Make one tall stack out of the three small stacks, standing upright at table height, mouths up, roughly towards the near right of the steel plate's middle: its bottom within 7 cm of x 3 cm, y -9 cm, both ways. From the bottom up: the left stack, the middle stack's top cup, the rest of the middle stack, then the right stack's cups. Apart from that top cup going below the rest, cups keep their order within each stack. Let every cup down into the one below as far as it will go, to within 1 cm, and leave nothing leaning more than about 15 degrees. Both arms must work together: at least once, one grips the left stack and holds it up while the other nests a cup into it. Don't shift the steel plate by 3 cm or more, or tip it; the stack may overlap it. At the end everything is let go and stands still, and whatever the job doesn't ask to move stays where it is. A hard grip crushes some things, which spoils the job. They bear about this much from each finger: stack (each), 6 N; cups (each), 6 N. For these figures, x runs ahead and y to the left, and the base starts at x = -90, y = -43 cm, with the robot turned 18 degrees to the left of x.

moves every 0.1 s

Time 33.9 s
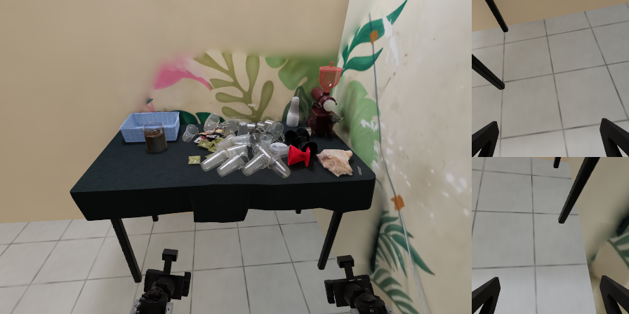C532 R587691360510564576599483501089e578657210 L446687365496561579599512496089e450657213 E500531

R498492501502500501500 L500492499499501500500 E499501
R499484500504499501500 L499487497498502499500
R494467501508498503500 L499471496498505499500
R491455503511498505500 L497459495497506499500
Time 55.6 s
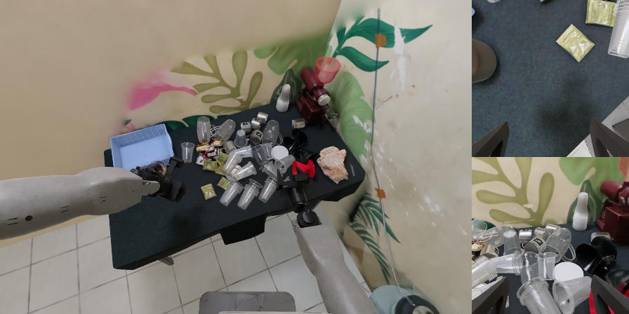C559 R550699356485510598599501515073e569651203 L445701336516594530590499456071e374581263 E500558

B517513495
B517513495
B516513495
B516513495
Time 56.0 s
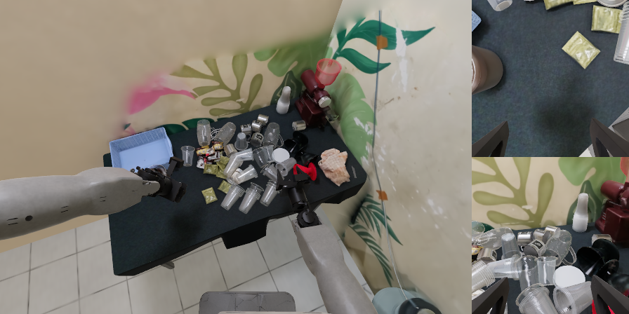C559 R549700360483510598599501517073e571651207 L445701337515594531591499458071e375581263 E500558

B516513494
B516512494
B516513494
B516513494
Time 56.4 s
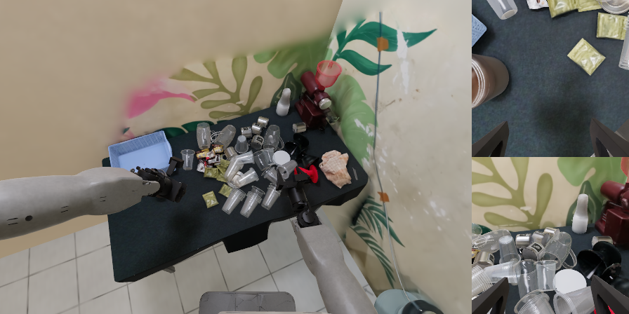C559 R551700358484510598599501516073e571651205 L446701336515594531591499458071e376581262 E500558

B516513495
B516513495
B516513495
B516513495
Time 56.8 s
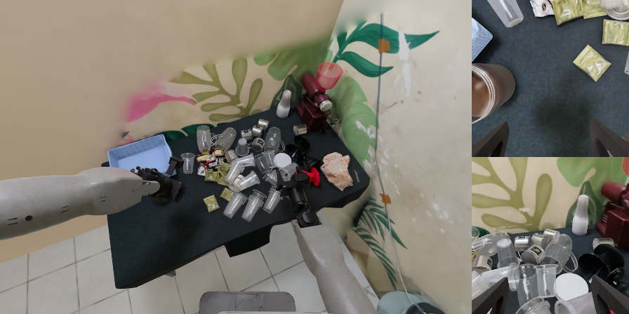C559 R549699359484510598599501516073e569650206 L444700338515594531590499457071e374580264 E500558

B516513494
B516513494
B516513494
B516513495
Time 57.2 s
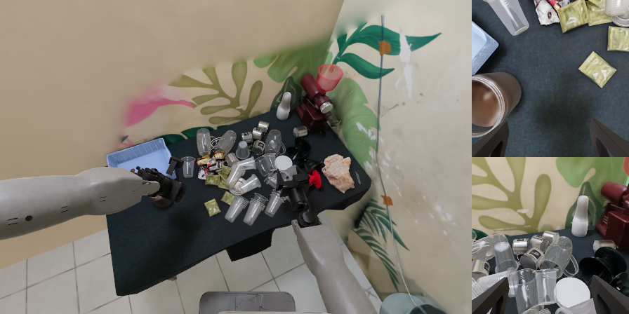C558 R546700360484510598599501516073e567651207 L441701338515594531591499458071e371581263 E500558

B512510497
B508507498
B504504499
hold
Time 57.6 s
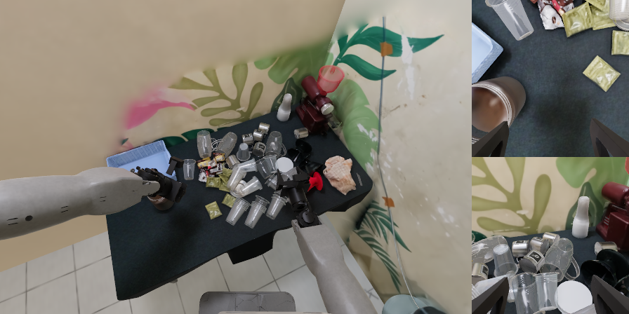C558 R551698359482510598598501518073e575650206 L447700335515594531591499460071e379580259 E500558

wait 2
R498498501e500499502
R496495504501500502500e501499504
R491490509502501504500e501499508
R487484514502502507500e502499512
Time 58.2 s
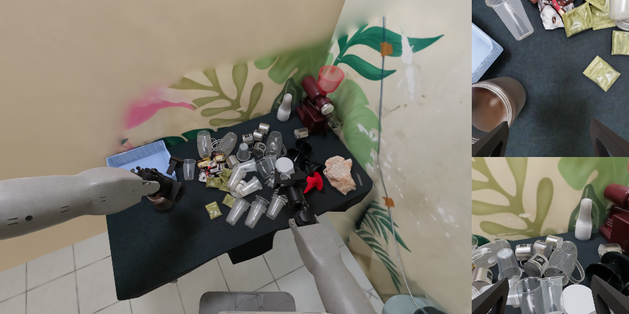C558 R548697360482508598598504518073e575650208 L447700335515594531591499460071e379580259 E500558

R483480518501502509500e503499515
R480478520501502510500e504499518
R477475522500502511500e505498521
R474475523499502512500e505498524
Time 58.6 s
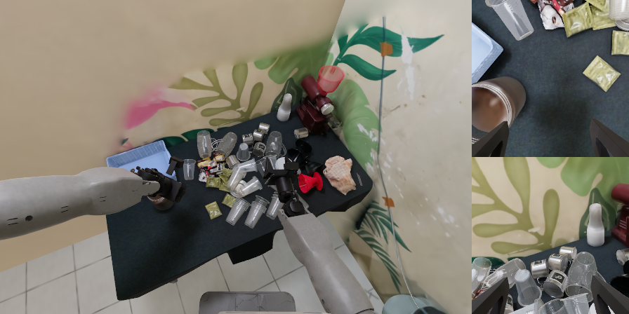C558 R538689367484506599597520514073e576650215 L447700335515594531591499460071e379580259 E500558

R471475522498502513500e506497526
R468477521497502514500e506496528
R466479519495502514500e507496530
R465482517493502514500e508495531
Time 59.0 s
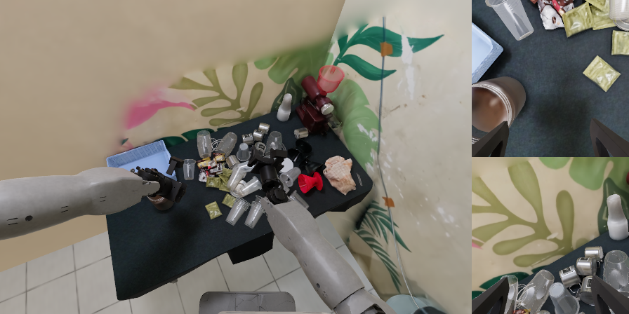C558 R524683373487510599591541508073e578649225 L447700335515594531591499460071e379580259 E500558

R464486514492500514500e509493532
R463491510490500513500e509492533
R464497506487500511500e510491533
R463501501485499510500e510490534
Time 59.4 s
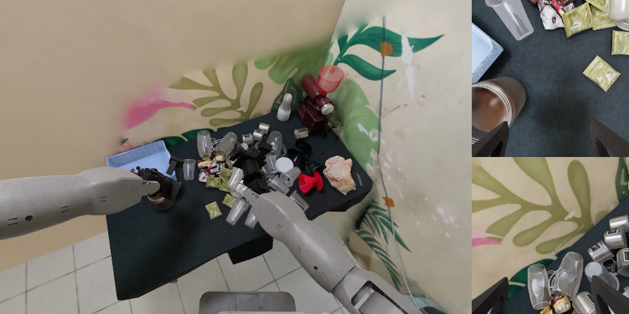C558 R507683374484525595582558499073e581646237 L447700335515594531591499460071e379580259 E500558

R465505497484498508500e511489534
R469510492483498506500e512487533
R473515487482498504500e512486533
R478519482481498502500e513485532
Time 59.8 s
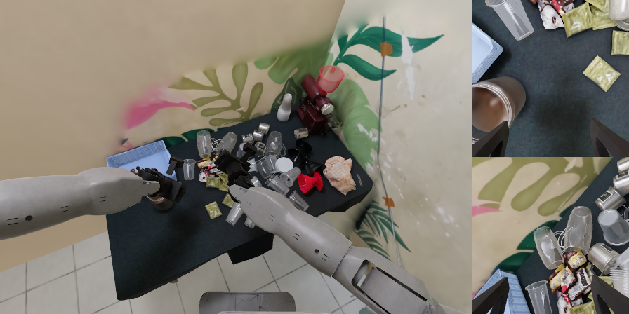C558 R493690366479549585577562484073e584642249 L447700335515594531591499460071e379580259 E500558

R483521478481498500500e512485531
R489523476481498498500e513484529
R495524473480498497500e512483528
R501524472480499496500e513483527
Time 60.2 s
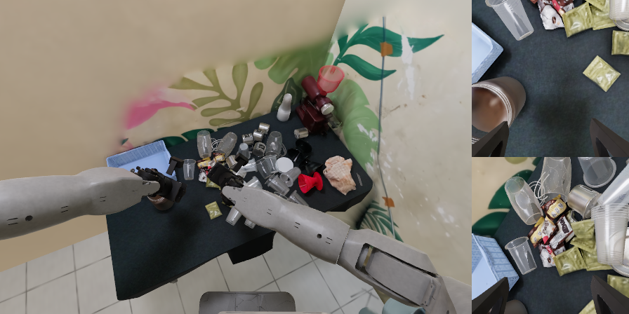C558 R488702353478572566579553468073e588637260 L447700335515594531591499460071e379580259 E500558

R507522472482499495500e512483525
R511520472483499494500e512483523
R515519473483499493500e511484521
R517517475485500493500e510485519
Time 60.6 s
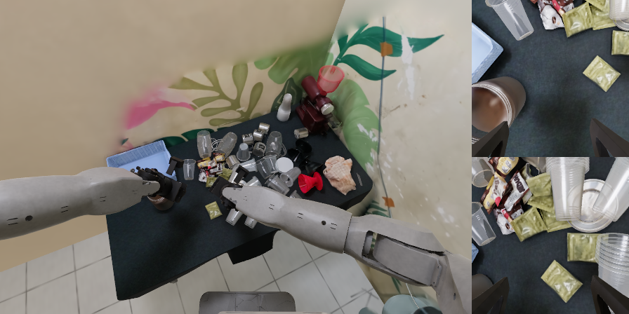C558 R492713339485588544583535457073e592632268 L447700335515594531591499460071e379580259 E500558

R518513477487500494500e509485517
R519511479488500494500e509487514
R518508483490501495500e508489512
R514506488492501496500e506490510
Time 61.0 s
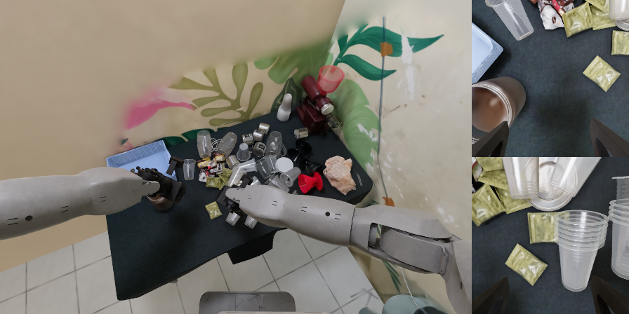C558 R499718330493595529585521452073e595628273 L447700335515594531591499460071e379580259 E500558

R511503492494500497500e504492507
R507500496497500498500e503495504
R504499499e502497502
R502500499
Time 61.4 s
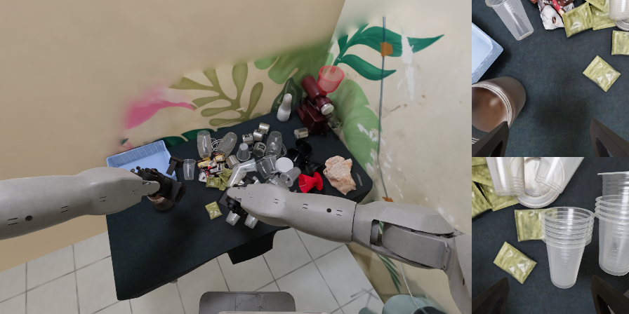C558 R501719328495597526586517451073e596626275 L447700335515594531591499460071e379580259 E500558

hold
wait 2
R501503498497500498500
R501506496495501496500
R500514494492502494500
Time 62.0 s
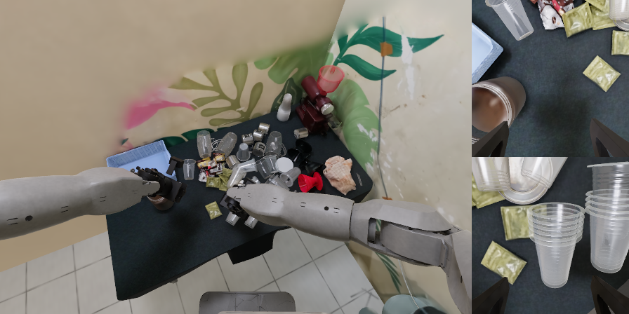C558 R502722326498598521586513450073e595625276 L447700335515594531591499460071e379580259 E500558

R497516497491502492500
R496517506494501494500
R495516506497500497500 L501498499
R496512499 L502498499
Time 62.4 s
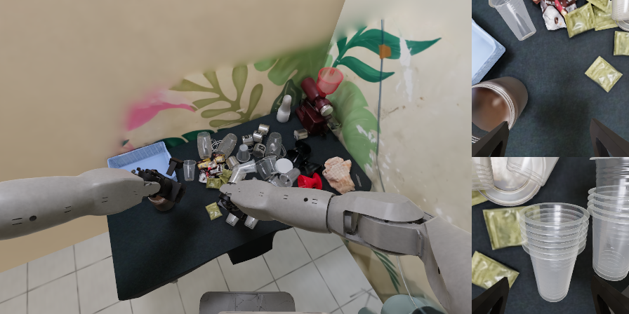C558 R497732329507599513583501445073e578625279 L442703338515594531591500458071e373582264 E500558

R500516496e488511486
R503519496e489514482
R503521495
R500513493
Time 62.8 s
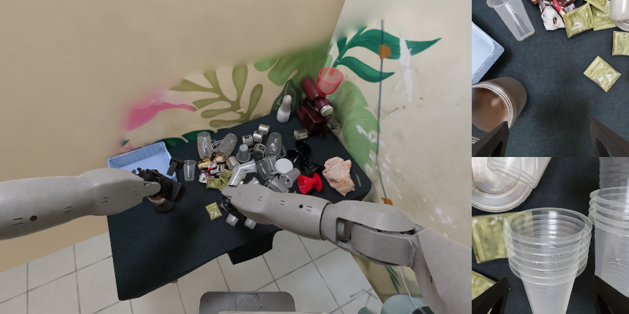C559 R500740327508599511583500444073e575631272 L444704337515594530590499457071e374583263 E500558

R498508496e490511484
R498507499e490512482
R498511494
R500513490
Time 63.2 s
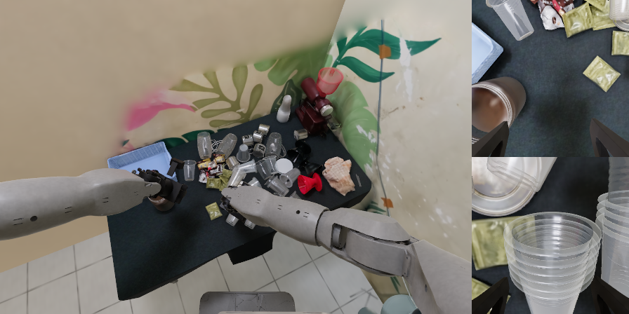C559 R500743328508599512583500445073e572634268 L444704336515594530590499457071e374583263 E500558

R499508495
R499505499e491506489
R499505499e491507487
R499505496
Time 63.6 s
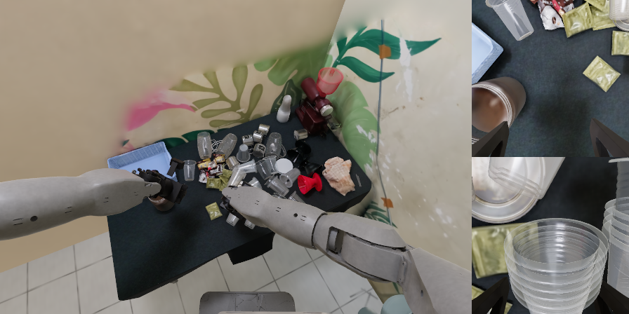C559 R500744329507599513583501444073e570636266 L444704336515594530590499457071e374583263 E500558

R499506490
R499502494
R499499499
hold
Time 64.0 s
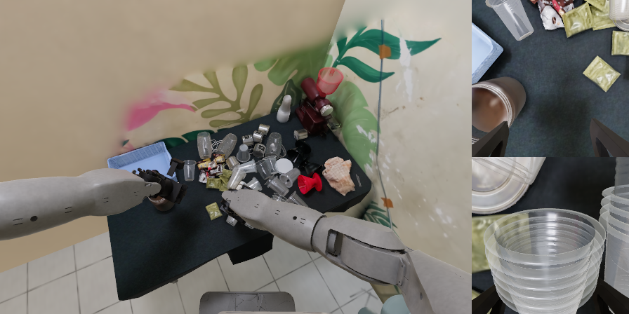C559 R500746327508599512583500445073e570636265 L444704336515594530590499457071e374583263 E500558

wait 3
R499499500
R499499500500500499479
R499500500500500499479
R498499501500500500489
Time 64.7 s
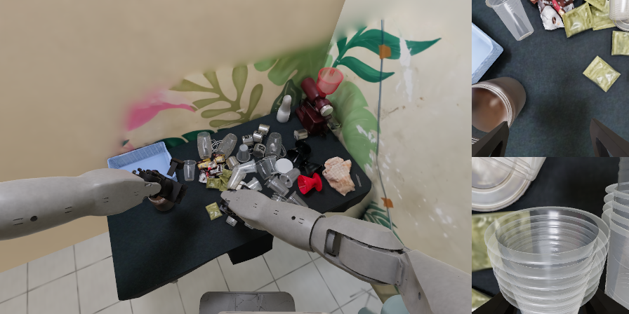C559 R499746327508599511583500445053e569636265 L444704336515594530590499457071e374583263 E500558

Re497502494
Re498502494
R501501498
R501498496
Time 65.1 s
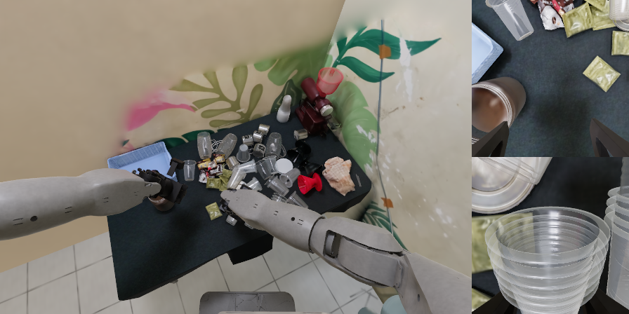C559 R499746327508599512584500446053e569636264 L444704336515594530590499457071e374583263 E500558

R499493499
R498482498
R499473497
R501458504
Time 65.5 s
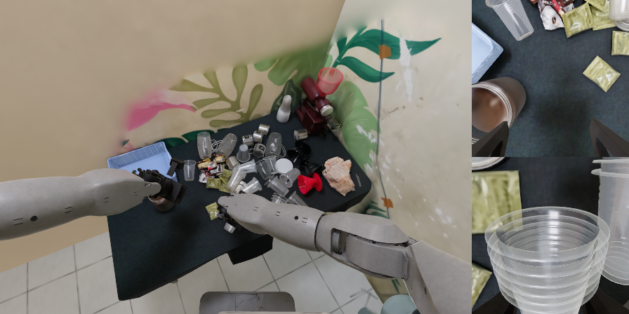C559 R497743319508599508584498446053e573633269 L444704336515594530590499457071e374583264 E500558

R500444516504501502500e528458537
R500454518503501500500e510462521
R499465511 L500497499
R497474501 L502496499
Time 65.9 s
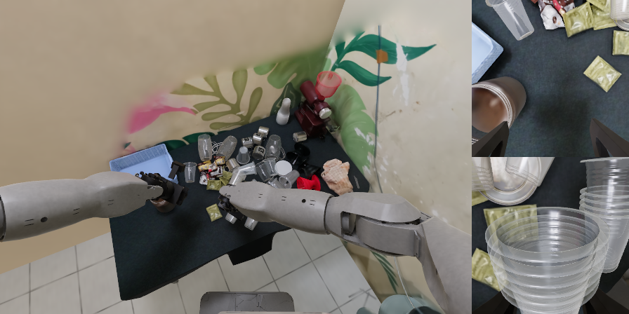C559 R495735329509599512583500444053e574627280 L440711339515594531590499457071e372587267 E500558

R494481494 L501497500
R495489497
R498495501 L499503500
R499497501 L498505500
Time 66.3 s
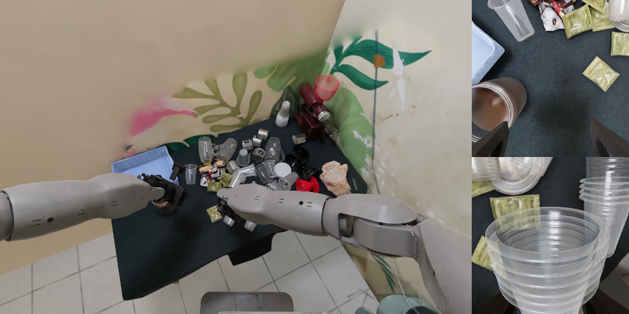C559 R500734324508599512584499445053e580626277 L447712336515594531590499457071e381587265 E500558

R499498501 L500505500
L500503500
R500498501
R500497502
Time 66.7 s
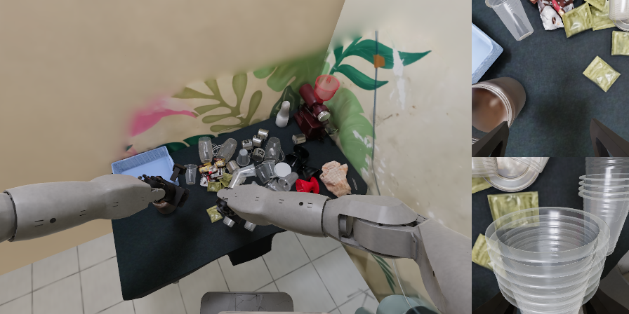C559 R500735323508599511584499445053e580626277 L447713336515594531590499457071e381587265 E500558

R500498501
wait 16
R503496501502498500500
R506494502504497500500
R514491503509494499500
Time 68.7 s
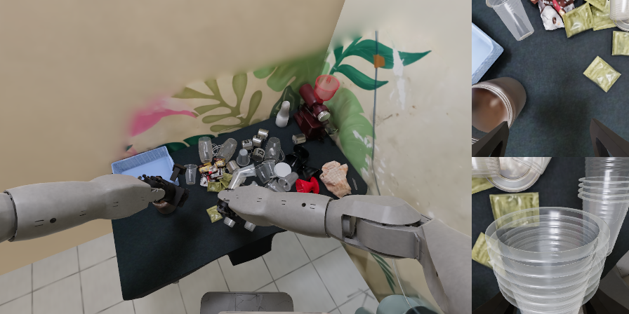C559 R501734323507599513585500447053e582626277 L447713336515594531590499457071e382587265 E500558

R520489506513492499500e529503488 Le498512486
R525488507515490499500e536505483 Le498515482
R529492503514491500500 L498501495e498514482
R535500495513489500500 L495505490
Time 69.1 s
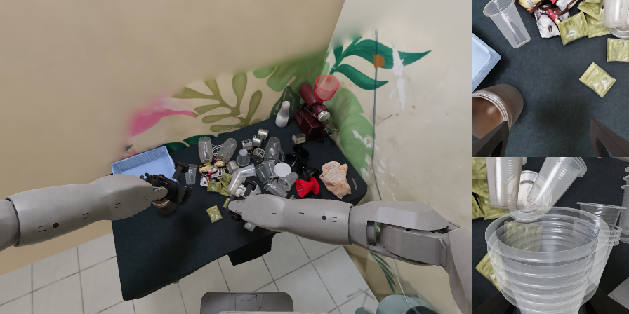C559 R510729327504593537592511463053e596626272 L449713337516594531590499457071e382592261 E500558

R535501497513489501500e542498481 L495502495
R536498504514489502500e541500477 L503496506e501513487
R535500502513489502500 L509494510501501499500e504517487
R536503497513488501500 L519506499497502498500
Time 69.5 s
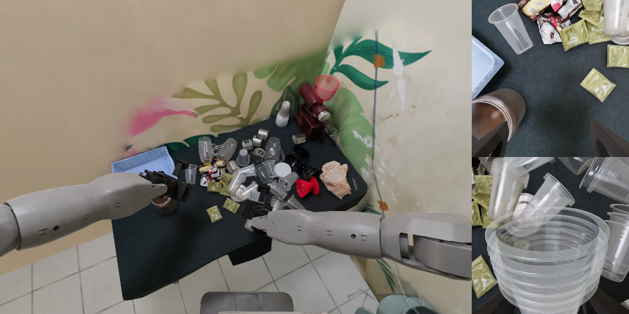C559 R522728329494584555597519482053e611625265 L450711340517593532590499457071e382595259 E500558

R536502499514489501500e535498473 L527518487493503497500
R532499502513490502500e531501469 L539515494494504495500
R530501498511491502500 L544508503496504494500e522524505
R525505492507493500500 L535504506497502496500e519522502
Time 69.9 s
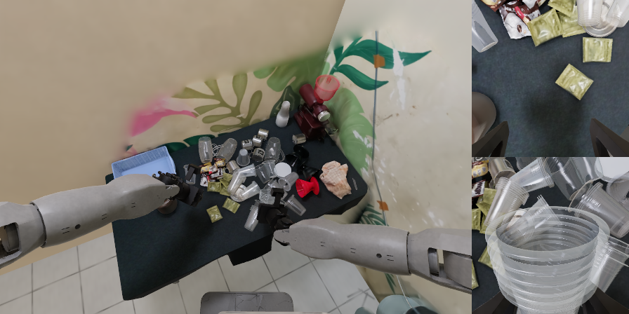C559 R534729329483572567597522500053e622625257 L463716339524594524588490453071e388601262 E500558

R523501499508493501500e518500478 L531509501496502496500
R521498502511491502500e517501475 L533515493494503496500
R522501498509493501500 L529511497496502496500
R528508491507493499500 L533507502496502496500
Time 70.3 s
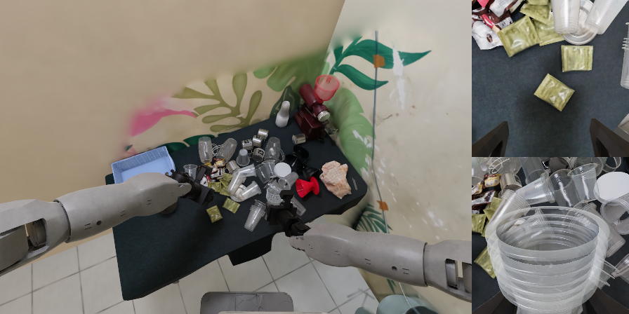C559 R540727331474562574596524515053e628624250 L473721337529594518585483451071e396607265 E500558

R527503497509492501500 L536508502495503495500
R522498503509493501500e511499482 L533507503496503496500
R524499504510494501500e510501480 L534506503497502496500
R524501498510492502500 L535507503496502496500
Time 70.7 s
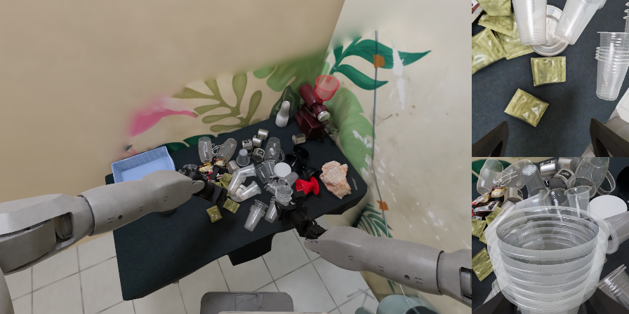C559 R549726333464550579593523528053e632623245 L486725338535593511582475449071e404611270 E500558

R522506491507492500500 L529507502496502496500
R525504496508493500500 L534507501496503495500
R525499502511492501500 L536508502496503495500
R521498503510493501500e503501490 L531507503496502497500
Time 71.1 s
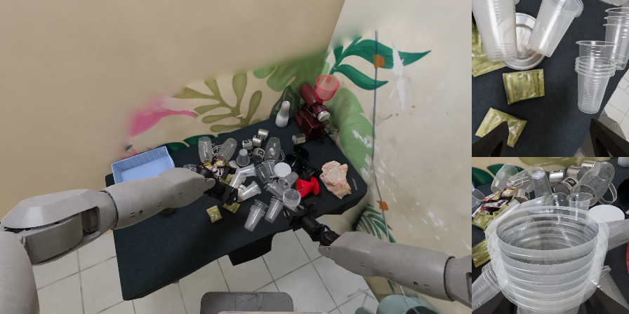C559 R557727332454540579589519542053e635622242 L498728339541591505579467448071e413614274 E500558

R523500502509493501500e501502489 L535506502496502496500
R523501498510492502500 L537507502496502495500
R521504495508492500500 L532508501496502496500
R521503498509493500500 L532506499496503496500
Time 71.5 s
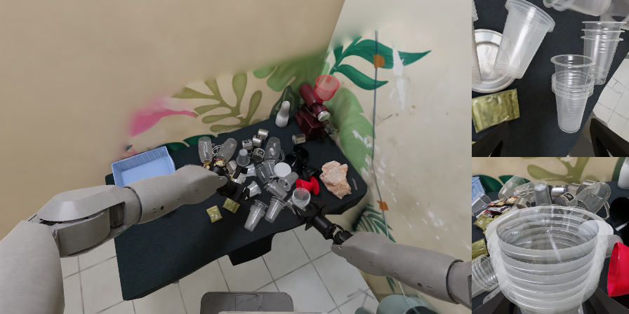C559 R566727332445528578583514554053e635623240 L510731339546589498575460447071e424618277 E500558

R518498501510492501500 L529506500496502497500
R518500502509493501500 L525506502497501497500e527511500
R510499501505496501500e493508490 L519503500498501498500e518510496
R508499501505497501500e492509488 L513503498
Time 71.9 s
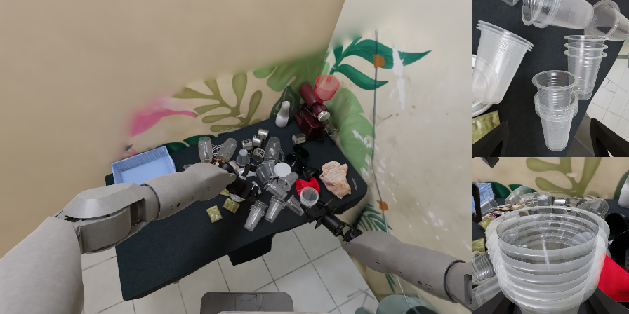C559 R573725335438518577579508561053e633625239 L519732341549587495572457446071e433620279 E500558

R507502495505495502500 L508504494498500499500
R507507491504495500500 L506505494
R508503496503497500500 L505504496498500499500
R506498500504497501500e491507493 L505503497
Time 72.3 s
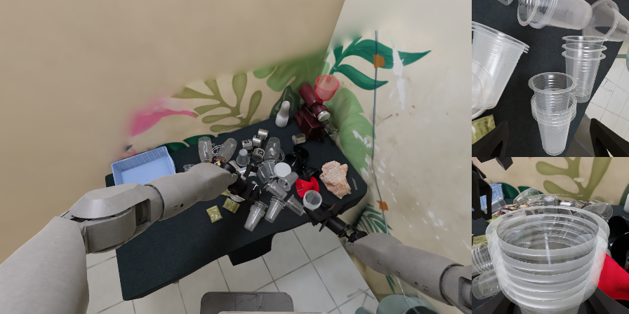C559 R576727332433515573574505567053e631628237 L520733341549587494572456446071e435621279 E500558

R502497502503498501500e491509490 L506502496
R503500499503499501500 L504501496
R501506490502496501500 L502501496
R503504493502497501500 L500501496
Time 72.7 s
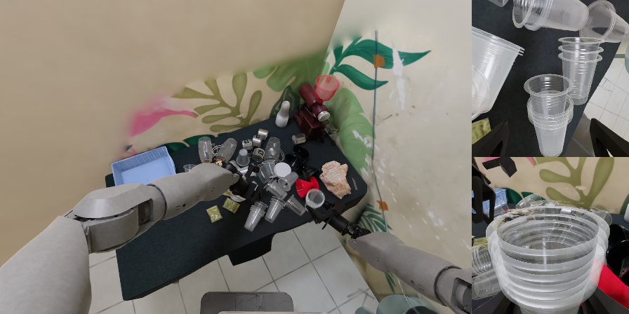C559 R578727333430511571571503570053e628630235 L521733341550587494571455446071e436621279 E500558

R502500500 L500501497
R500498501e496503495 L500501496
R498497501e496503495 L500500497
R497499498
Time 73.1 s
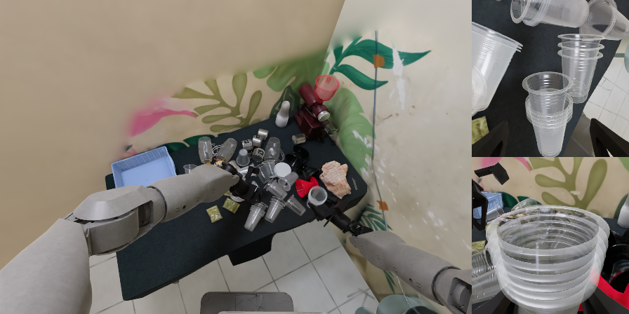C559 R580725336431508572573502569053e626631235 L521734340550586493571455446071e436622279 E500558

R495503493
R497502495
hold
R499498502
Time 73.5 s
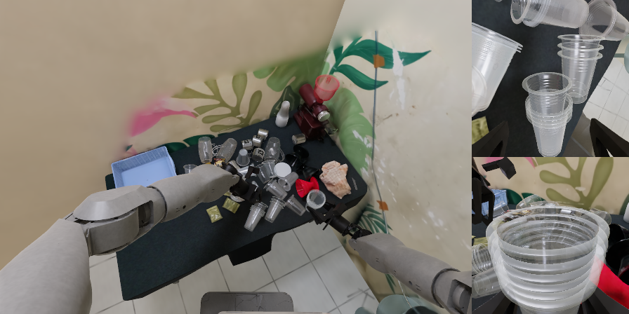C559 R579727333430509571571503570053e626631234 L521734340550586493571455446071e436622279 E500558

R499498502
hold
hold
hold
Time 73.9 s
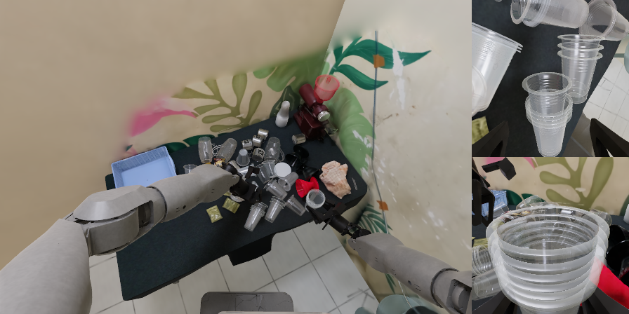C559 R578727333430509571571503570053e626632234 L521734340550586493571455447071e437622279 E500558

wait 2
L502503500
L504508500499499499500
L508516500
L514521499499499500500
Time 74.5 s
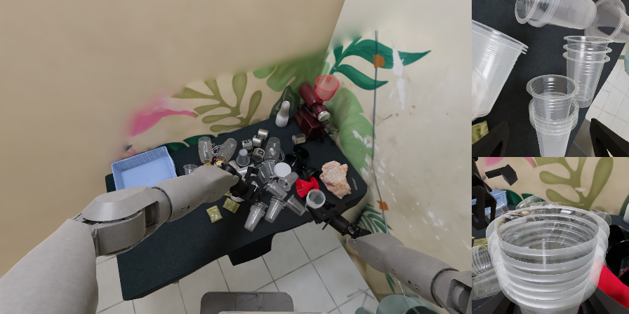C559 R578727333430509571571503570053e626632234 L522738341550586493572454448071e441623278 E500558

L518523497
L519520495
L514513497500500499500
L510511499e522507493
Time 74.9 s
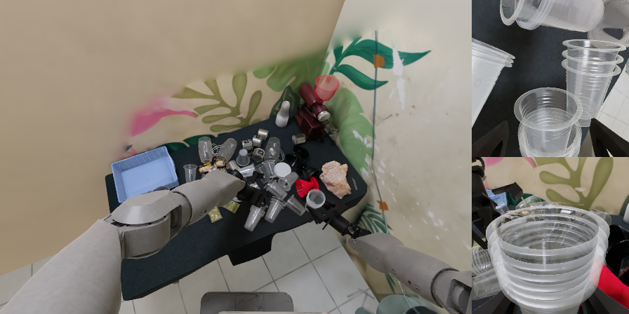C559 R578727333430509571571503570053e626632234 L528745339550586492572453448071e453627277 E500558

L509510500e522507493
L507511497
L505508496
L507505498
